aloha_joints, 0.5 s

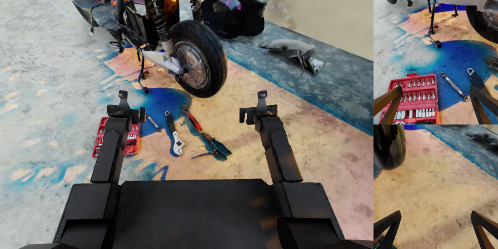R joints -5 9 -1 -86 0 1 35, 600 -284 260, 82 -11 -56, -1 -99 17, 99. L joints 6 -9 -1 85 0 1 -34, 609 274 267, 84 10 -53, 2 -99 -16, 99. Torso joints 320. Base. Camera 221 24 785, 50 -1 -87, -2 -100 0
[0.104, -0.160, -0.019, 1.484, -0.001, 0.019, -0.585, 0.99, -0.086, 0.165, -0.012, -1.493, 0.003, 0.011, 0.613, 0.99, 0.320, 0.000, 0.000, 0.000]

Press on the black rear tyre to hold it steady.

[0.104, -0.160, -0.019, 1.483, -0.001, 0.019, -0.585, 0.99, -0.086, 0.165, -0.012, -1.493, 0.003, 0.011, 0.613, 0.99, 0.320, 0.023, 0.007, -0.025]
